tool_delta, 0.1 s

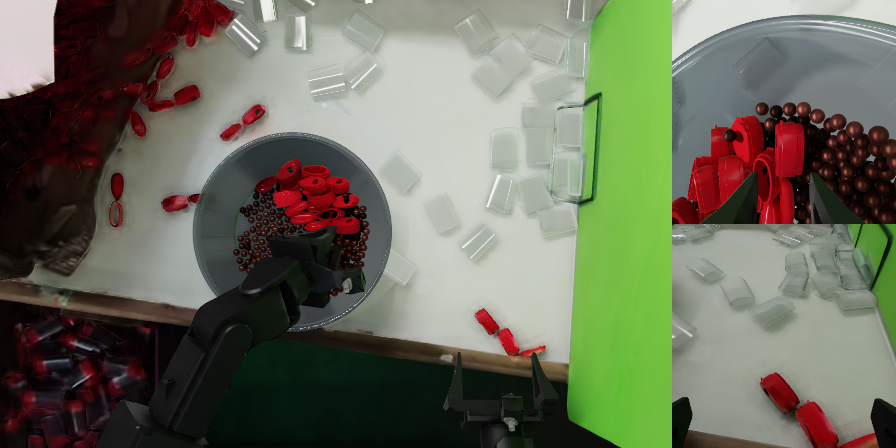R 221 1220 -121, 1 38 93, 100 -2 0, 100. L -8 1225 47, 51 67 53, 23 49 -84, 28. Camera 1298, 0 100 6, 100 0 0

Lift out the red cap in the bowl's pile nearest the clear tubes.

R502499500500500500499 L503503505500502500499
